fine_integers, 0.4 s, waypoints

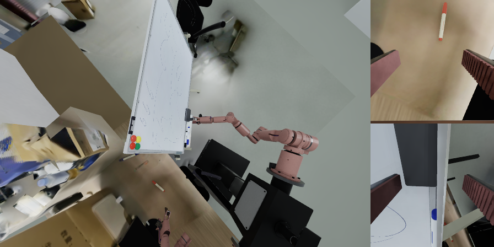R 583 -254 179, 80 48 -36, -38 -6 -92, 81. L 393 433 229, 29 -2 -96, 0 -100 2, 81. Camera 531 -131 1224, 6 -9 -99, -86 -51 -1
58273,-25448,17910,-16535,10977,-5924,8103,39324,43321,22897,30859,-23,4497,8140

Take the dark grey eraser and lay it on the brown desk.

61691,-32809,17199,-16966,8827,-3222,8104,39325,43322,22898,30859,-23,4497,8140
